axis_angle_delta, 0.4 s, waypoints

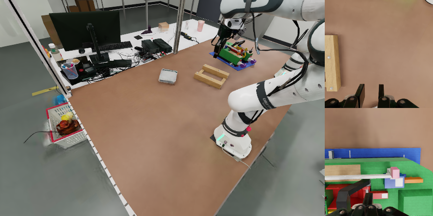R 571 -379 238, 4 -1 -100, 99 -14 4, 0. L 336 348 353, 0 0 -100, -23 97 0, 24. Camera -50 1170 752, 47 -48 -74, -66 -75 7

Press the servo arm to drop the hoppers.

right position: 1.9 1.6 -3.6; rotation: 0.11 0.99 -0.04 2.6; gripper: 0.0
left gripper: 2.4
